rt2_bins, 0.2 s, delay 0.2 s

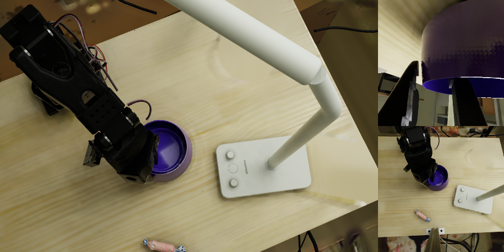R 167 56 35, 29 9 -95, -77 62 -18, 20. Camera 279 62 850, -17 8 -98, 44 90 0

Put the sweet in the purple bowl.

0 126 125 142 127 129 129 193
